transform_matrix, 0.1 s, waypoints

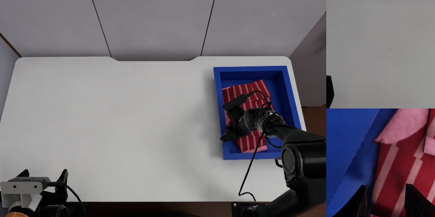R 292 -280 40, 12 3 -99, 53 -85 4, 30. L 105 301 249, 80 -2 -60, 0 -100 2, 100. Camera 11 -16 951, 38 0 -93, 0 -100 0
right matrix: 0.838 0.533 0.117 0.292 0.534 -0.845 0.032 -0.280 0.116 0.036 -0.993 0.040; gripper: 0.030
left matrix: 0.603 -0.004 0.798 0.105 0.014 -1.000 -0.016 0.301 0.797 0.021 -0.603 0.249; gripper: 0.100

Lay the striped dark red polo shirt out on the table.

right matrix: 0.839 0.535 0.098 0.289 0.535 -0.844 0.031 -0.279 0.099 0.027 -0.995 0.033; gripper: 0.029
